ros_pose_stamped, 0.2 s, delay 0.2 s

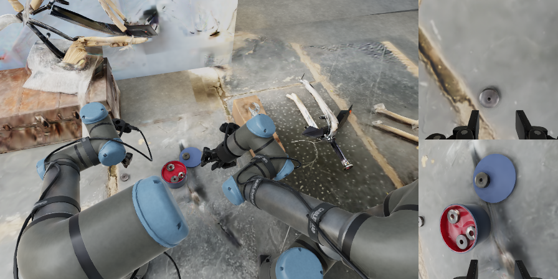R 341 11 158, 1 50 -87, 0 -87 -50, 42. L 342 362 115, 1 0 -100, -21 -98 0, 42. Camera -101 -17 987, 56 3 -83, 8 -100 1
right_pose: {position: {x: 0.3406, y: 0.0115, z: 0.1585}, orientation: {x: -0.966, y: 0.000, z: -0.003, w: 0.258}}
right_gripper: {position: 0.0419}
left_pose: {position: {x: 0.3416, y: 0.3623, z: 0.1150}, orientation: {x: -0.995, y: 0.104, z: -0.003, w: 0.000}}
left_gripper: {position: 0.0418}

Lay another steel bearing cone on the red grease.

right_pose: {position: {x: 0.3406, y: 0.0116, z: 0.1586}, orientation: {x: -0.966, y: 0.001, z: -0.004, w: 0.258}}
right_gripper: {position: 0.0416}
left_pose: {position: {x: 0.3372, y: 0.3734, z: 0.0483}, orientation: {x: -0.995, y: 0.105, z: -0.002, w: 0.000}}
left_gripper: {position: 0.0407}
